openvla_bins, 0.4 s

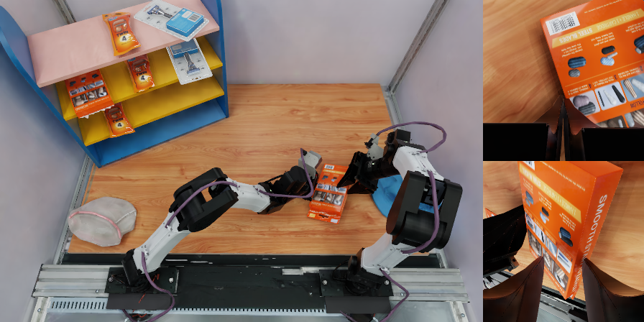R 329 78 986, -43 22 87, 82 49 28, 41. L 249 78 1048, 73 -28 62, 67 42 -61, 0. Camera 965, -2 -51 -86

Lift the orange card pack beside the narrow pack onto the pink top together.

105 111 117 124 140 121 114 118 125 130 122 129 123 0
